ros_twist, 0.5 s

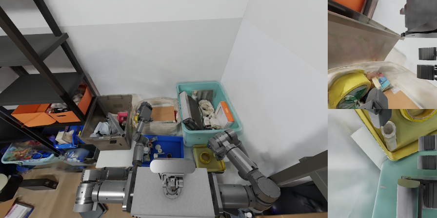R 367 -381 155, 20 -41 -89, -93 -38 -3, 58, tips -59 -59 141, -75 -126 141, -51 -144 140, -6 -90 64. L 681 262 267, 40 58 -71, 86 3 52, 67, tips -58 74 135, -70 148 129, -49 176 130, -11 105 33. Camera -111 8 1214, 66 5 -75, 3 -100 -3

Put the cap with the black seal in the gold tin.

right_twist: {linear: {x: 0.000, y: 0.000, z: 0.000}, angular: {x: 0.00, y: 0.00, z: 0.00}}
right_gripper: {position: 0.060}
right_thumb: {thumb_x: 0.000, thumb_y: 0.000, thumb_z: 0.000}
right_index: {index_x: 0.000, index_y: 0.000, index_z: 0.000}
right_middle: {middle_x: 0.000, middle_y: 0.000, middle_z: 0.000}
right_ring: {ring_x: 0.000, ring_y: 0.000, ring_z: 0.000}
left_twist: {linear: {x: 0.070, y: 0.087, z: -0.053}, angular: {x: 0.27, y: 0.24, z: 0.28}}
left_gripper: {position: 0.068}
left_thumb: {thumb_x: 0.000, thumb_y: 0.000, thumb_z: 0.000}
left_index: {index_x: 0.000, index_y: 0.000, index_z: 0.000}
left_middle: {middle_x: 0.000, middle_y: 0.000, middle_z: 0.000}
left_ring: {ring_x: 0.000, ring_y: 0.000, ring_z: 0.000}
